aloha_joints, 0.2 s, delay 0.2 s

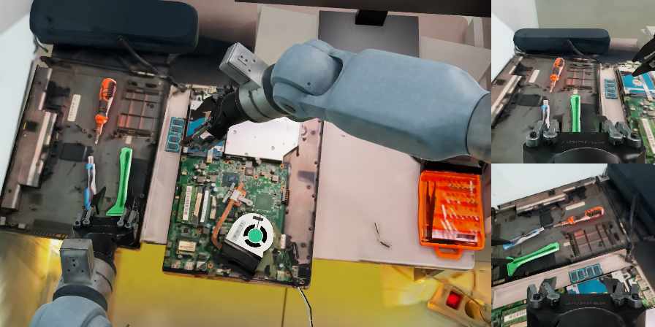R joints 15 66 -81 72 75 -22 -17, 525 66 77, 11 59 -80, 90 -39 -17, 72. L joints 83 -68 -15 -110 -22 21 -19, 419 189 62, 82 -7 -57, -8 -100 0, 43. Camera 114 -13 1063, 33 -1 -94, -4 -100 0
[1.456, -1.193, -0.255, -1.916, -0.391, 0.367, -0.328, 0.42, 0.259, 1.148, -1.416, 1.250, 1.316, -0.385, -0.297, 0.69]

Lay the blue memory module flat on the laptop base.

[1.543, -1.165, -0.283, -2.043, -0.400, 0.404, -0.351, 0.59, 0.301, 1.250, -1.470, 1.173, 1.241, -0.436, -0.344, 0.73]
